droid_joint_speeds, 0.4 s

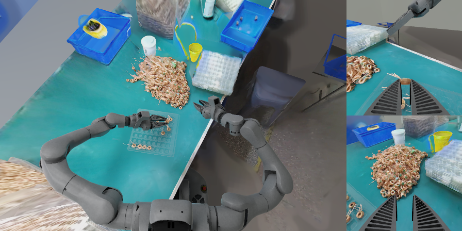R joints -19 -64 -19 -121 100 -57 -24, 613 -146 134, 67 44 -60, 47 -87 -12, 34. L joints -64 64 149 -105 -73 -16 -32, 507 50 72, 21 -86 -46, -97 -24 0, 19. Camera 51 5 1143, 42 0 -91, 3 -100 1

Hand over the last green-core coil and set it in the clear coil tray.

[0.08, -0.05, -0.05, 0.03, -0.27, -0.06, 0.19, 0.70, 0.10, 0.07, 0.07, 0.20, 0.16, -0.18, -0.22, 0.95]
